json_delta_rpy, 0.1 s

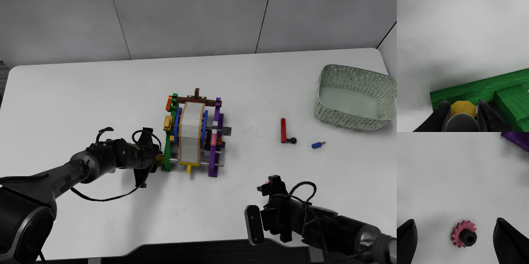R 196 -139 81, 42 24 -87, 87 15 46, 61. L 330 125 51, 30 -30 -91, 92 -15 35, 20. Camera 14 11 861, 43 0 -90, -4 -100 -2

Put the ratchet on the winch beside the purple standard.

{"right": {"position": {"x": 0.7, "y": -2.8, "z": -0.2}, "rotation": {"roll": -3.8, "pitch": -1.0, "yaw": 4.9}, "grip": 0.60}, "left": {"grip": 0.00}}
